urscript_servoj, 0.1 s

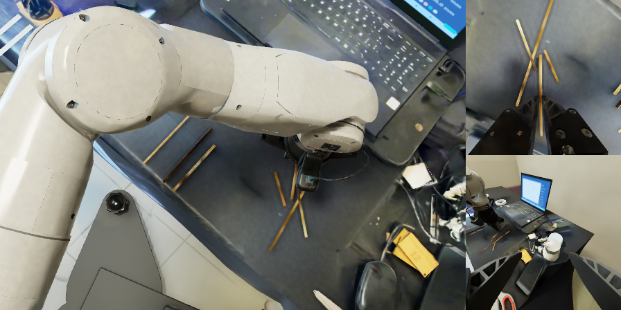R joints -132 -62 167 -130 18 50 76, 250 -417 250, 76 26 -60, 35 -94 3, 82. L joints -9 -89 39 -76 -11 -12 -54, 410 -52 31, 1 0 -100, -15 99 0, 3. Camera 138 50 862, 27 1 -96, 32 -94 8
servoj([-2.3112, -1.0859, 2.9175, -2.2686, 0.3212, 0.8693, 1.3230]) # right
rq_move(0) # right
servoj([-0.1604, -1.5582, 0.6761, -1.3304, -0.1958, -0.2158, -0.9483]) # left
rq_move(244) # left

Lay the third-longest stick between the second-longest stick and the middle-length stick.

servoj([-0.1624, -1.5503, 0.6587, -1.3327, -0.1906, -0.2184, -0.9645]) # left
rq_move(255) # left
